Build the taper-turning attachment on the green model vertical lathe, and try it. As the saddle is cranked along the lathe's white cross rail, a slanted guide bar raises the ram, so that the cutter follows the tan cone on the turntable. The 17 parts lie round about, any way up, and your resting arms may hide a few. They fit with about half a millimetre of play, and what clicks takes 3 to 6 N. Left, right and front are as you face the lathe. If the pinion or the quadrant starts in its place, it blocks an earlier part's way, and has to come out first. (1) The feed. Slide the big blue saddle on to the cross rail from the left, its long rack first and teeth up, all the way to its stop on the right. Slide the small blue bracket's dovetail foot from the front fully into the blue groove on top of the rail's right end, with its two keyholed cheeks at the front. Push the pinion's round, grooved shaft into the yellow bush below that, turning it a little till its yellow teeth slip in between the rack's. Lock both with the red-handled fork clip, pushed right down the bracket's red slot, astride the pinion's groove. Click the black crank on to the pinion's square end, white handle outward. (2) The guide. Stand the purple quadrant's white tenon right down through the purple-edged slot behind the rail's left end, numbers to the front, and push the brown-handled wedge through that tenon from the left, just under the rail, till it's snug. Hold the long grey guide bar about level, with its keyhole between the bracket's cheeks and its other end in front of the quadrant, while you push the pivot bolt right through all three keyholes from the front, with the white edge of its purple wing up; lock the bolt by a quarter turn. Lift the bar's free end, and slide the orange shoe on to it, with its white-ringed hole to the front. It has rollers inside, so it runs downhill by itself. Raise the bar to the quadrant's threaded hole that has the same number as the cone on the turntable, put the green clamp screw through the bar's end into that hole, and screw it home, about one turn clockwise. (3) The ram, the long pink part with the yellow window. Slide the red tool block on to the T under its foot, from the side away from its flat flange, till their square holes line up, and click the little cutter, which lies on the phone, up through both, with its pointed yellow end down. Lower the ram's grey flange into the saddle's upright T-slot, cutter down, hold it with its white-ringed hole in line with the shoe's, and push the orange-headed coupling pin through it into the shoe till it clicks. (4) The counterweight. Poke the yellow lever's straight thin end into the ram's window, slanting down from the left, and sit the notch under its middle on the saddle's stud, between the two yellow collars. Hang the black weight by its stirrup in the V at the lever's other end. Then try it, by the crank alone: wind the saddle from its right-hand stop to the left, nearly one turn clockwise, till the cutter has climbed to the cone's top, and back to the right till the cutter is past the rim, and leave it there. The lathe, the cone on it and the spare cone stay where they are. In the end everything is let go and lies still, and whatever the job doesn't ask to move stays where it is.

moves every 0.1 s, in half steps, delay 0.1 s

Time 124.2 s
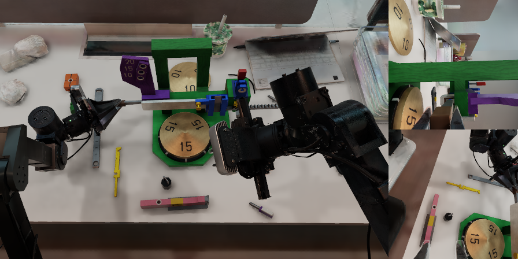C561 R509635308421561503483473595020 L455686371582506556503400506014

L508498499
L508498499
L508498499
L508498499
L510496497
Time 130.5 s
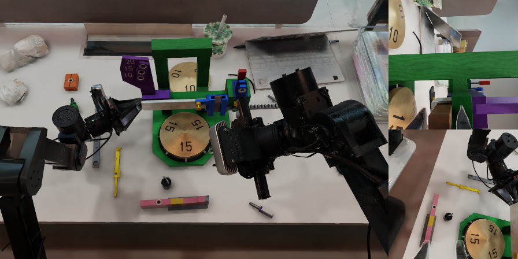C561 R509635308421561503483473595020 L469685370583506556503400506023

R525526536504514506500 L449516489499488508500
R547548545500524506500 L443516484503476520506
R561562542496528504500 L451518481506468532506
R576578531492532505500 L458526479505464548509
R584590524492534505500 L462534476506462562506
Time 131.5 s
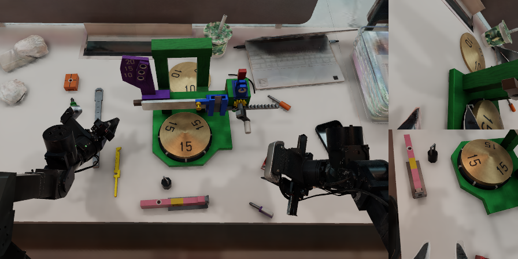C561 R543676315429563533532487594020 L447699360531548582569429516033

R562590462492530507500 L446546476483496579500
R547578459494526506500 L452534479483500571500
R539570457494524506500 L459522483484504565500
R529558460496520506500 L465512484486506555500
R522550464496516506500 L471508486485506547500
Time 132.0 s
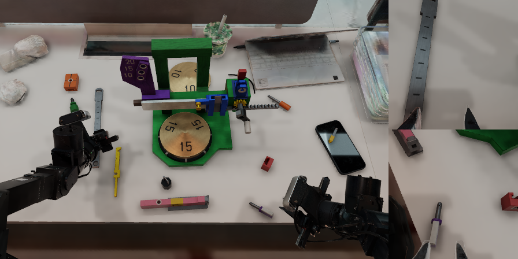C561 R556696304436564543553495585020 L436705355500566576595476521033

R512536469496512504500 L477502488486506537500
R508528473496510504500 L481500487488506531500
R505514486498506504500 L485498491492504523500
R502504496 L492498495495504516500
R498498500 L496498498497502510500
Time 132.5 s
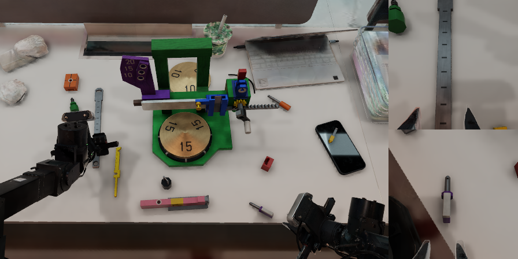C561 R558702300439564546559498581020 L432705353488569571598499518033

hold
hold
R496500498
hold
hold
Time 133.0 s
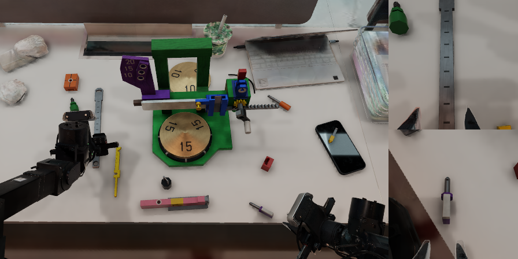C561 R558702300438563546559499581020 L432705353487570571598501517033

hold
hold
R491510521504502500500
R483522541506504502500
R477530542
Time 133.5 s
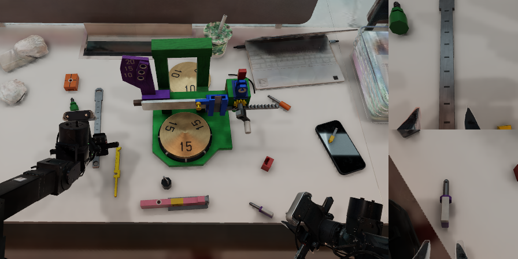C561 R556704302437562547559499581020 L432705353487570570598501517033

R474532534504502498500
R477530522500500498500
R481526515
R486522507498500498500
R490518505
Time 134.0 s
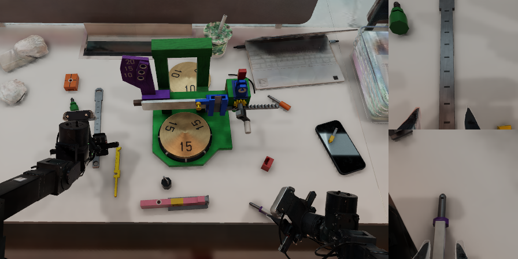C561 R549711306436562546558499582020 L432705353487570570598501517033

R494512502
R500506502
R504504504500502498479
R504504502498502496479
R504502502498500496492
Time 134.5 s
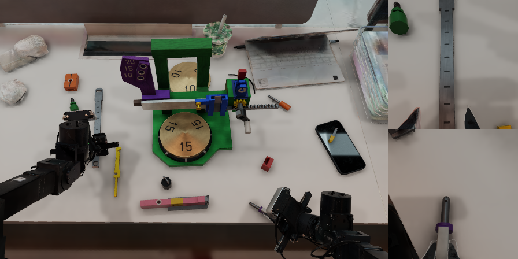C561 R548712306436562545557500582009 L432705353487570570598501517033

R504504502500500496492
R502504502500500498492
R502502502
hold
R502504500
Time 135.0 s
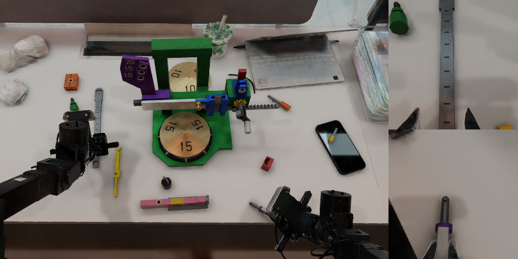C561 R548712307436562545557500582009 L432705353487570570598501517033

R502504500
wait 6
L501512518504502500500
L501524538506502500500
L499534544
L497536540
L498530532502502498500
L500526526
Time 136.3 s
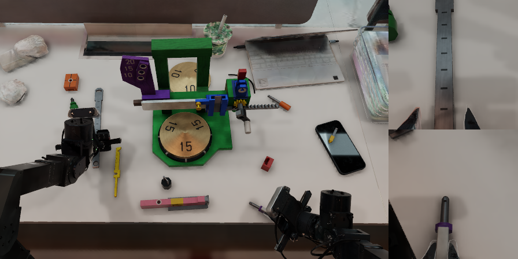C561 R548712307436562545557500582009 L431713361487569571599502517033

L499518522500502498500
L499516516
L501508508
L502504502
L502502500500500500474
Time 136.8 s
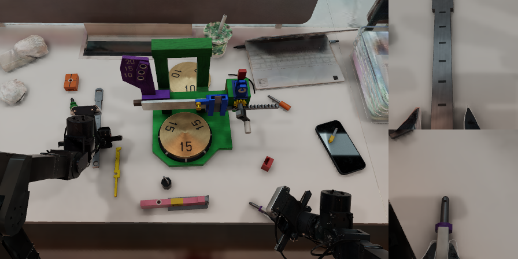C561 R548712307436562545557500582009 L431716364487569571599502517033

L502502500500500500474
L500504500500500498487
L500504500500500498491
L502502500500500500491
L502502500500500500491
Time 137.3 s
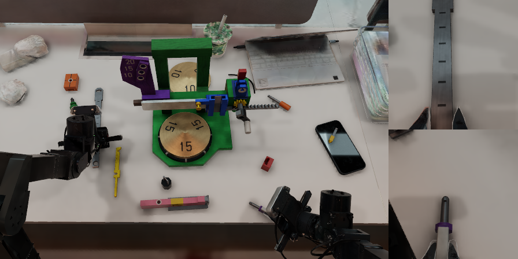C561 R548712307436562545557500582009 L431716364487569571599502517018

hold
hold
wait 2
R508488497494508496492 L504474504502504502490
R516474497488516495492 L507446508504508502490
R510452533491530489492 L518408527520518505490
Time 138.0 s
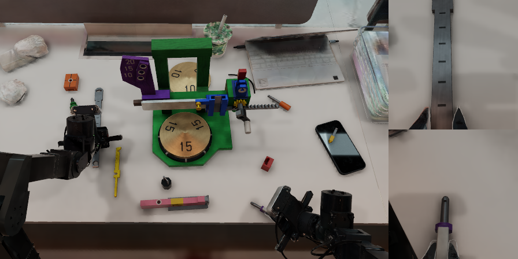C561 R551711306442567546562500579009 L431714364488569571599502515018

R495434575499540486492 L527382550537524508490
R481410604511554489492 L534364558549530511490
R475400606516566495492 L540350555555532512490
R465384599525570508492 L541340545559532516490
R458372591533572518492 L541336537561530518490
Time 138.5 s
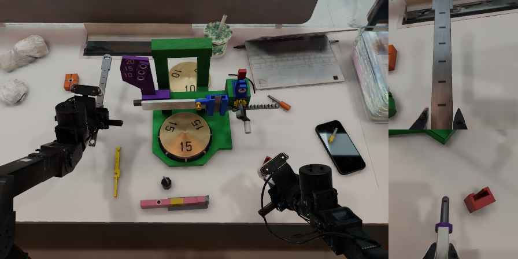C561 R549694327477569568588486545009 L438687375501543590599509495018

R451372579536560526492 L542334523564528522490
R447372574536550530492 L545332513566528524490
R447396572530534528492 L550332499566526526490
R449416572526524524492 L551332489566526528490
R450440566519512521492 L556338474568524529490
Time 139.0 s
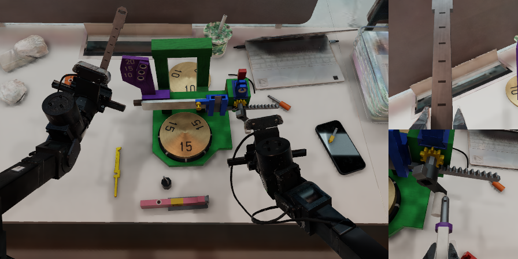C561 R539672345499551586599491506009 L449654378519501598593532482018

R454446561517506519492 L560342462570522529490
R467458552513502515492 L571364451566522534490
R479466546511500511492 L578384445565520538490
R484472527509498509492 L599442449549520545490
R487472515509496509492 L615490458537520548490
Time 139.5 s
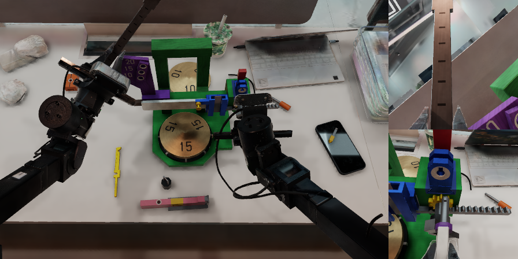C561 R535669355502548588600495501009 L467631369541468585576564487018

R487472509509496509492 L616538470523520549490
R486472507509496509492 L607560477515516547490
R484472507509496509492 L583566486515512547490
R484472507509496509492 L572570493517510549490
R486478505507496508492 L548564505519504545490
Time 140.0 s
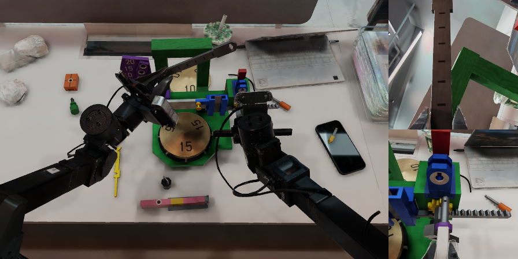C561 R535667356501546589600497501009 L491649365564482575542590485018

R492486503504496504492 L531554512521502541490
R496492500 L519540515518502531490
R496494500 L513530515513502521490
L507518516509502509490
L501510518506500504490
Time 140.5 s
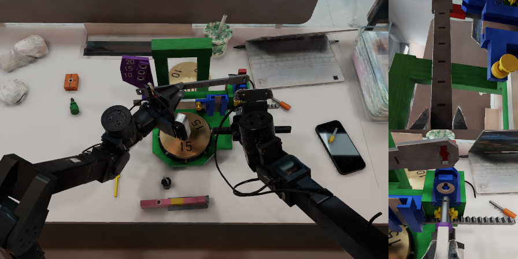C561 R534666356499544590600499502009 L497664368569494572519598491018

L501494510506500498490
L500486504506500498490
L500484500
L500482500
L500482500
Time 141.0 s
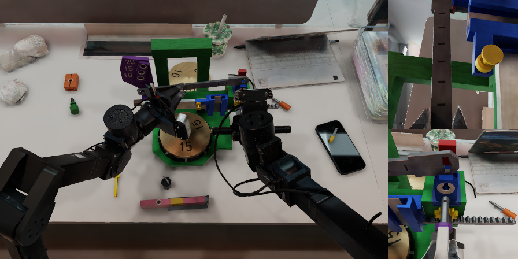C561 R534665356499544590600498502009 L496665370569493573518598492018

L500482500
L500482500
L500484500
L500490500
L500492498
L500494498
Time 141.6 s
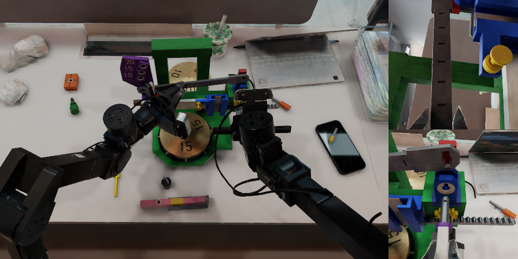C561 R534665356499544590600498502009 L496663370569492572519598493018

hold
hold
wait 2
L500502498500500502490
L498504496498500506490
L500506494498500506490
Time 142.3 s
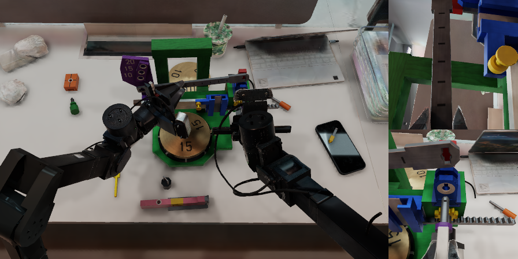C561 R534665356499544590600498502009 L496662369569491572519598494018

L500510496
L500512498
L500512502496500504490
L500510504
L498508506
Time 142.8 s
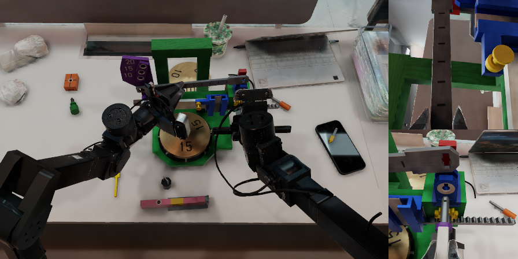C561 R534665356499544590600498502009 L496663369569494572516598493018

L499502508
L500502506
L500506502498498502490
L500510498
L498510496
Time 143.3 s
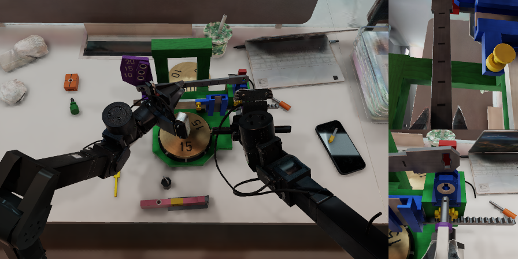C561 R534665356499544590600498502009 L496663370569494572516599494018

L500506494498500502490
L500504496502500504490
L500502500
L500502502504500502490
L500502504506500502490
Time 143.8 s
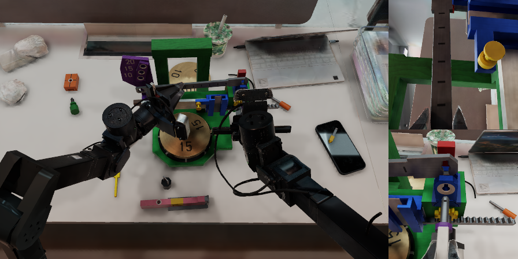C561 R534665356499544590600498502009 L496664369569495573514599494018

L500502502510500503490
L500504498510498503490
L500502498508498501490
hold
hold
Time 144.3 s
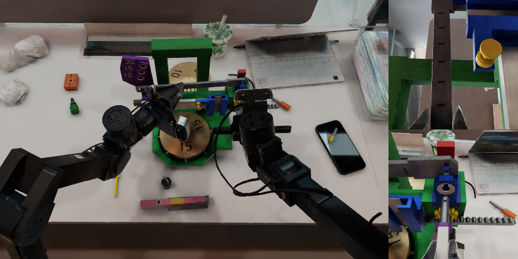C561 R534665356499544590600498502009 L496664369569491572512599500018

L500504500
L500504500
L500504500
hold
hold
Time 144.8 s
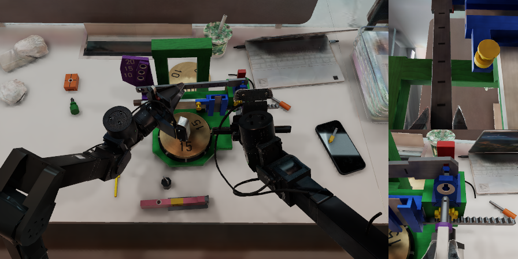C561 R534665356499544590600498502009 L496664369568491572512599500018

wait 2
L500502500502500502490
L500504500502500506490
L500508500503500508490
L500510502501500508490
L500510500499500508490
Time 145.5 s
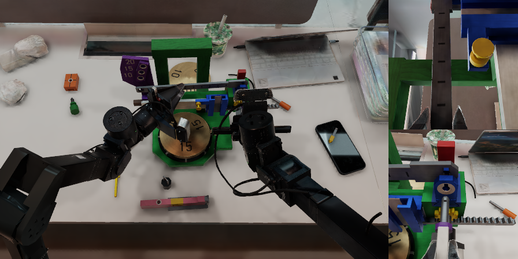C561 R534665356499544590600498502009 L496665369569492572509600503018

L500512500497500510490
L498506500498500506490
hold
L500492500
L500492500
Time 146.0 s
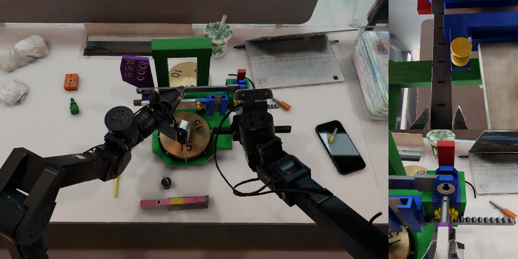C561 R534665356499544590600498502009 L496667369569496572505600501018

L498492500
L498494500
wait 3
R500500502
R500498506500498502492
R499498508
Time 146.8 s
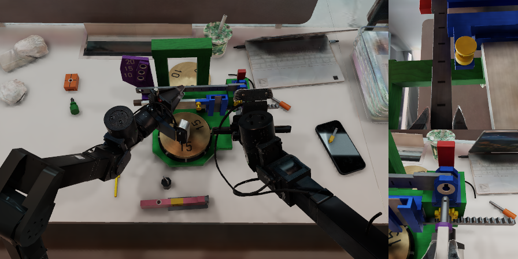C561 R533665356498544590600499503009 L496667369569496573505600501018

R501502508
R501504508
R501506510
R501504510
R503504508
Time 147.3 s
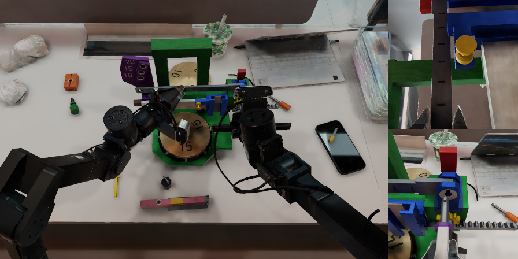C561 R533664358497544590600500503009 L496667369569496572505600501018

R503506508
R503506508
R501506510
R501504510
R501504510
